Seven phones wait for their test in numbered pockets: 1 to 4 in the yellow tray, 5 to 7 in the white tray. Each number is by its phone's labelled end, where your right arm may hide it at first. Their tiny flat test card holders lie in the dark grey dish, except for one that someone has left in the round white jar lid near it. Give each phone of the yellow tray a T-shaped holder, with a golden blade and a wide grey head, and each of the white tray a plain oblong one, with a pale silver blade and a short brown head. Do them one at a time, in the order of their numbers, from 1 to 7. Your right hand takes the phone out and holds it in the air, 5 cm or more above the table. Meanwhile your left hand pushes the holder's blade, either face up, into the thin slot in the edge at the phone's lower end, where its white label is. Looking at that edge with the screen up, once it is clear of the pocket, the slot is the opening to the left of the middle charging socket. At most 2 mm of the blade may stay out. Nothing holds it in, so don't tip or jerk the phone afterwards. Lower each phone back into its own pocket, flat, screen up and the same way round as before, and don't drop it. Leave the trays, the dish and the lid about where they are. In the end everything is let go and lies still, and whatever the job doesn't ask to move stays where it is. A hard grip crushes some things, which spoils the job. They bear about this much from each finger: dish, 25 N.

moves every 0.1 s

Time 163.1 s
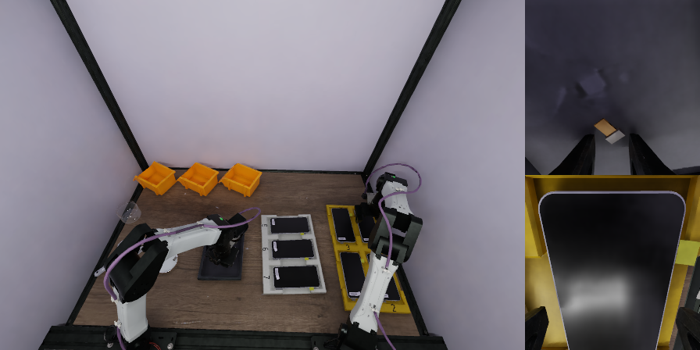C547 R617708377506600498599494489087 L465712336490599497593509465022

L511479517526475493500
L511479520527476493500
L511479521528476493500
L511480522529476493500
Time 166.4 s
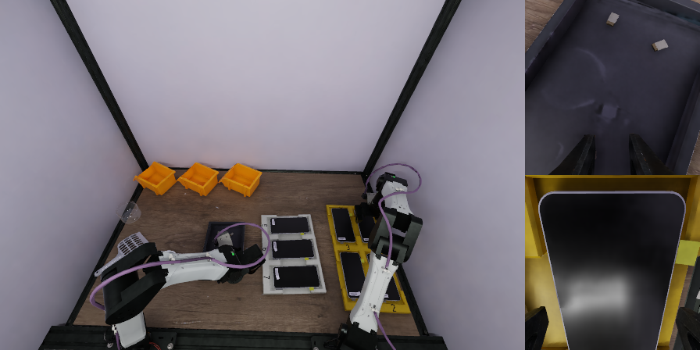C547 R617708377506600498599494489087 L468705340475579557591500541022

L499503498
L498503499
L498503499
L498503499
L500493496
L501483495
L505475486
L510467478
L515465475
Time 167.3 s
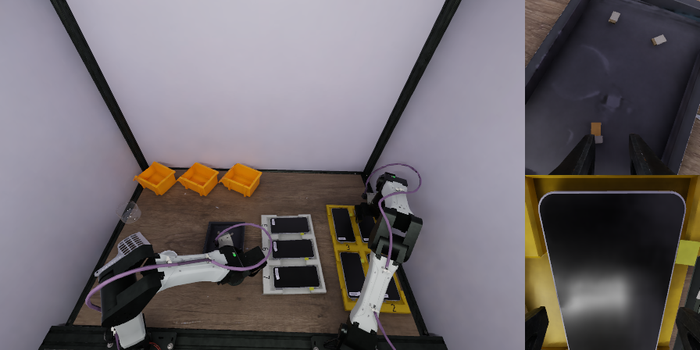C547 R617708377506600498599494489087 L468702337474579556592503539022

L513468475501498498500
L505475482500496499500
L500481487500495500500
L498485493501496500500
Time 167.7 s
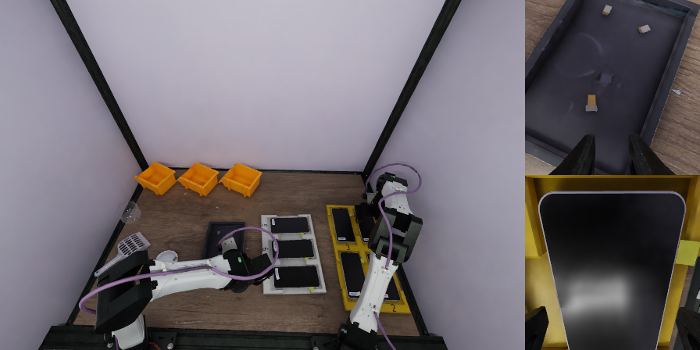C547 R617708377506600498599494489087 L473696331476579556592501538022

L498487496501496499500
L499489498501497499500
L500489499501498499500
L501489500502498498500
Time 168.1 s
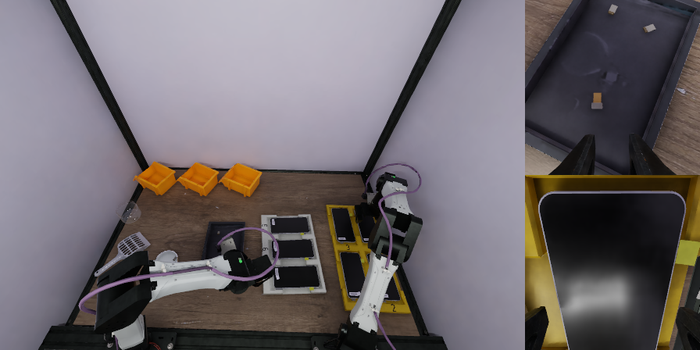C547 R617708377506600498599494489087 L472696330474579555592502539022

L501489500502498498500
L502490500502498498500
L501492501
L500496501
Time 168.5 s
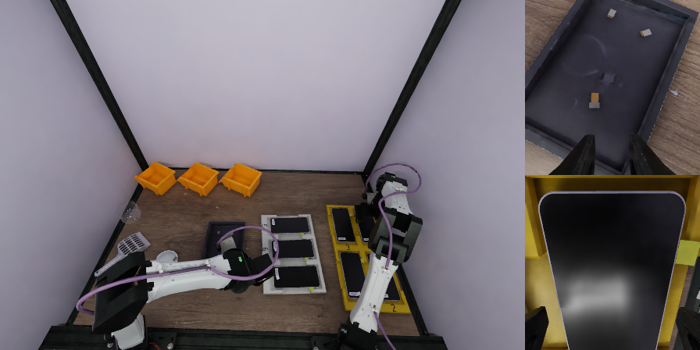C547 R617708377506600498599494489087 L473693330475579556591500541022

hold
hold
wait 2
L496508504
L492515509500501500500
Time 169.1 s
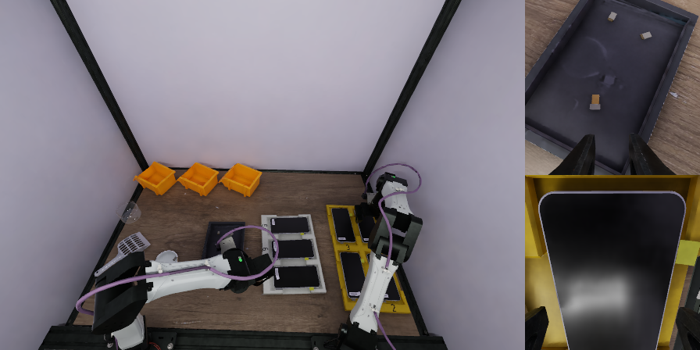C547 R617708377506600498599494489087 L472693330475579556591500541022

L487523514500502500500
L482530517
L483530519500503499500
L489526518501504498500
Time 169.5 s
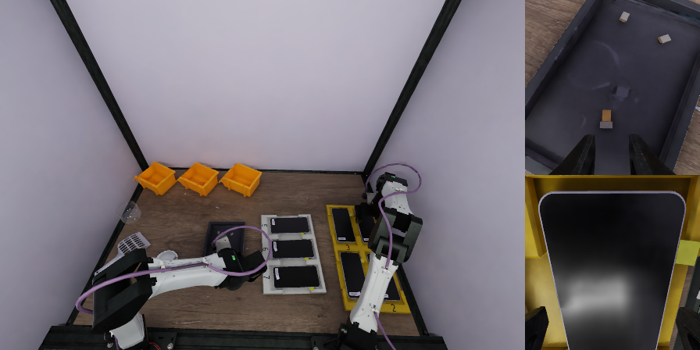C547 R617708377506600498599494489087 L467700334473579556591501542022

L495520514501504497500
L499515511500504497500
L501513507499503499500
L500515503498503500500
